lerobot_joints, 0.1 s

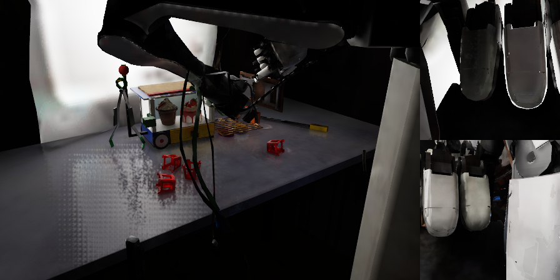R joints -19 -36 34 89 -34 144, 347 -73 206, 28 19 -94, 8 -98 -17, 3, tips 41 84 64, 42 55 69, 27 74 5, 41 73 -7, 56 69 -19. L joints 41 -73 43 -50 -61 51, 377 -60 171, 1 -98 22, 100 1 0, 0, tips 35 -86 69, 35 -59 71, 19 -74 13, 33 -75 -3, 47 -74 -14. Camera -288 583 412, 73 -56 -38, -61 -79 0
{"right_j1.pos": -19.5, "right_j2.pos": -35.7, "right_j3.pos": 34.0, "right_j4.pos": 89.0, "right_j5.pos": -34.1, "right_j6.pos": 143.6, "right_grip.pos": 3, "right_thumb_x.pos": 41.3, "right_thumb_y.pos": 84.5, "right_thumb_z.pos": 64.2, "right_index_x.pos": 41.9, "right_index_y.pos": 55.0, "right_index_z.pos": 68.8, "right_middle_x.pos": 27.0, "right_middle_y.pos": 73.9, "right_middle_z.pos": 4.7, "right_ring_x.pos": 41.3, "right_ring_y.pos": 72.6, "right_ring_z.pos": -7.1, "right_little_x.pos": 56.3, "right_little_y.pos": 69.0, "right_little_z.pos": -18.9, "left_j1.pos": 40.6, "left_j2.pos": -72.8, "left_j3.pos": 43.5, "left_j4.pos": -49.8, "left_j5.pos": -61.4, "left_j6.pos": 50.8, "left_grip.pos": 0, "left_thumb_x.pos": 35.5, "left_thumb_y.pos": -85.5, "left_thumb_z.pos": 68.6, "left_index_x.pos": 35.3, "left_index_y.pos": -59.4, "left_index_z.pos": 70.9, "left_middle_x.pos": 19.2, "left_middle_y.pos": -73.9, "left_middle_z.pos": 13.0, "left_ring_x.pos": 32.6, "left_ring_y.pos": -75.1, "left_ring_z.pos": -2.5, "left_little_x.pos": 46.8, "left_little_y.pos": -74.4, "left_little_z.pos": -14.4}

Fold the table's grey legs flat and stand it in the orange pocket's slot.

{"right_j1.pos": -19.6, "right_j2.pos": -35.9, "right_j3.pos": 34.6, "right_j4.pos": 89.3, "right_j5.pos": -34.8, "right_j6.pos": 143.3, "right_grip.pos": 0, "right_thumb_x.pos": 41.3, "right_thumb_y.pos": 84.7, "right_thumb_z.pos": 64.3, "right_index_x.pos": 41.9, "right_index_y.pos": 54.9, "right_index_z.pos": 68.8, "right_middle_x.pos": 27.0, "right_middle_y.pos": 73.9, "right_middle_z.pos": 4.7, "right_ring_x.pos": 41.3, "right_ring_y.pos": 72.6, "right_ring_z.pos": -7.2, "right_little_x.pos": 56.3, "right_little_y.pos": 69.0, "right_little_z.pos": -18.9, "left_j1.pos": 40.7, "left_j2.pos": -72.4, "left_j3.pos": 43.9, "left_j4.pos": -48.5, "left_j5.pos": -59.8, "left_j6.pos": 49.4, "left_grip.pos": 0, "left_thumb_x.pos": 35.5, "left_thumb_y.pos": -85.6, "left_thumb_z.pos": 68.6, "left_index_x.pos": 35.3, "left_index_y.pos": -59.5, "left_index_z.pos": 70.9, "left_middle_x.pos": 19.2, "left_middle_y.pos": -73.9, "left_middle_z.pos": 13.0, "left_ring_x.pos": 32.6, "left_ring_y.pos": -75.1, "left_ring_z.pos": -2.5, "left_little_x.pos": 46.8, "left_little_y.pos": -74.4, "left_little_z.pos": -14.4}
